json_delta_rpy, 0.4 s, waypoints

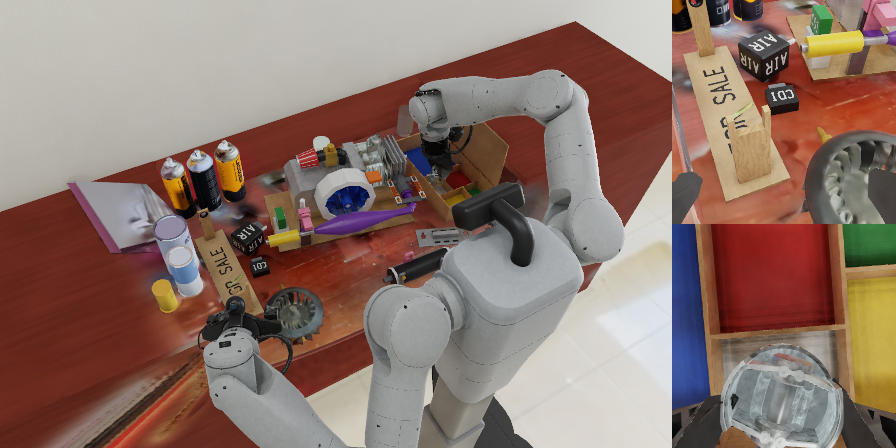R 489 -263 80, -3 -20 -98, -99 11 1, 50. L 259 401 195, 75 -33 -57, -39 -92 3, 82. Camera -363 525 1178, 57 -31 -76, -48 -88 0

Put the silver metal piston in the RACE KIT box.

{"right": {"position": {"x": -0.4, "y": 0.3, "z": -15.7}, "rotation": {"roll": -0.1, "pitch": 0.2, "yaw": -0.1}, "grip": 0.10}}
